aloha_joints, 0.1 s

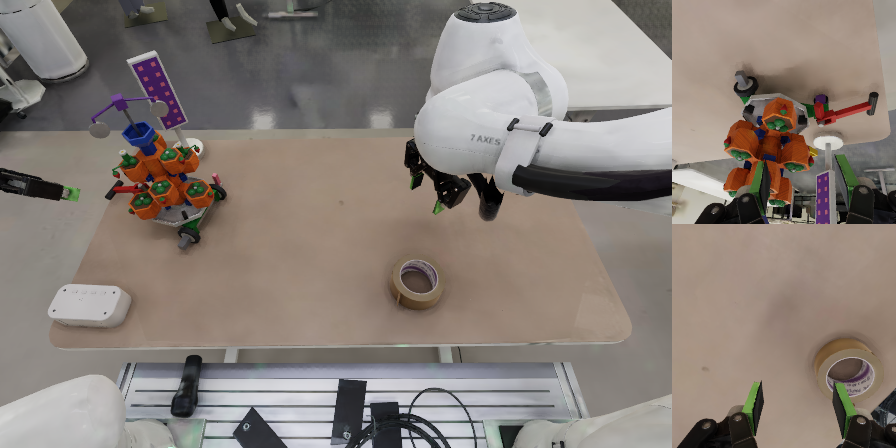R joints 18 -12 11 -127 2 115 87, 423 -167 175, -1 0 -100, -85 -53 1, 67. L joints 26 -37 4 -149 -33 122 -116, 405 515 222, 42 -33 -85, 37 91 -17, 63. Camera -10 -1 721, 56 2 -83, 0 -100 -2
[0.448, -0.651, 0.063, -2.604, -0.581, 2.128, -2.032, 0.72, 0.316, -0.214, 0.192, -2.211, 0.037, 2.007, 1.521, 0.77]

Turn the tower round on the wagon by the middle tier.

[0.450, -0.622, 0.076, -2.578, -0.573, 2.120, -2.018, 0.73, 0.316, -0.214, 0.192, -2.211, 0.037, 2.007, 1.521, 0.77]
